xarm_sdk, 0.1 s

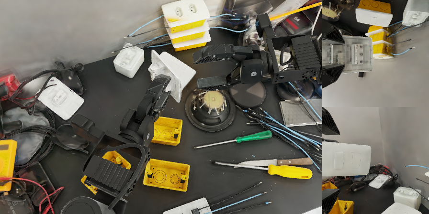R 496 -101 202, 27 94 -19, -14 -15 -98, 96. L 486 -29 206, 69 -69 -21, 22 -8 97, 42. Camera 164 91 865, 38 -13 -92, -33 -94 0
right.set_servo_cartesian([496.2, -100.5, 202.0, -100.8, 5.3, -17.1])
right.set_gripper_position(756)
left.set_servo_cartesian([485.6, -29.3, 206.4, 102.3, 5.6, 46.5])
left.set_gripper_position(331)

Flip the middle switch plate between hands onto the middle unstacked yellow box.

right.set_servo_cartesian([493.3, -99.5, 204.5, -98.7, 7.8, -17.8])
right.set_gripper_position(758)
left.set_servo_cartesian([481.8, -36.0, 206.6, 100.0, 7.8, 45.8])
left.set_gripper_position(186)
